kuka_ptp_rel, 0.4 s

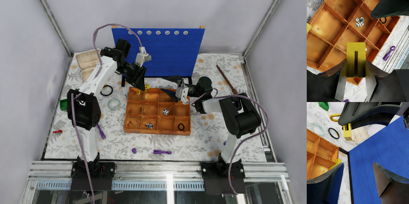R joints 19 107 46 67 -63 -44, 372 -28 195, 13 99 6, 63 -13 77, 55. L joints -18 115 109 -67 42 22, 359 79 196, 2 -69 -72, -73 -50 46, 29. Camera -176 25 981, 50 0 -87, 0 -100 0

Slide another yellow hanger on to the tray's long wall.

R: PTP_REL {A1 1.44, A2 1.28, A3 0.56, A4 0.92, A5 -0.18, A6 -1.26}
R: GRIP(54.1)
L: PTP_REL {A1 -0.08, A2 -0.07, A3 -0.10, A4 -0.02, A5 0.05, A6 -0.24}
L: GRIP(17.5)
